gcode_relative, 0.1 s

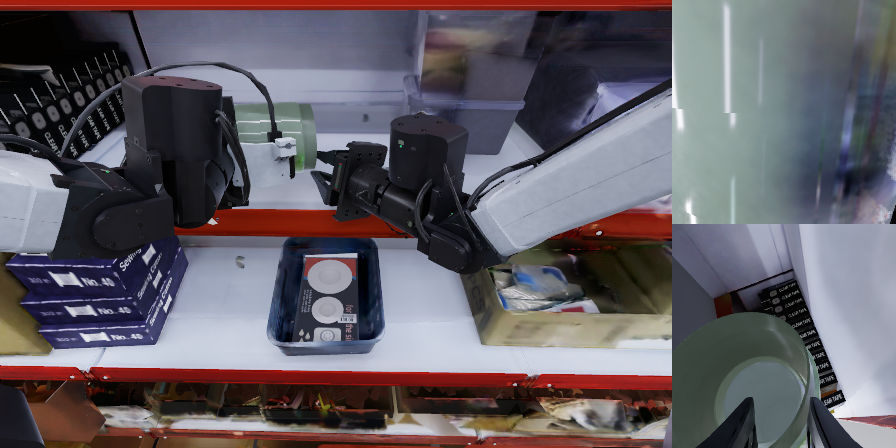R 359 36 88, 74 66 -9, -28 18 -94, 27. L 354 173 122, 97 13 -18, -18 -2 -98, 93. Camera -73 6 332, 77 2 -64, 2 -100 0

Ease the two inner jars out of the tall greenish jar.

T1 G91 G1 X-1.0 Y1.8 Z0.0 A0.1 B0.0 C0.4 S25.8
T2 G91 G1 X0.0 Y0.4 Z0.2 A0.0 B-0.3 C-0.1 S52.6
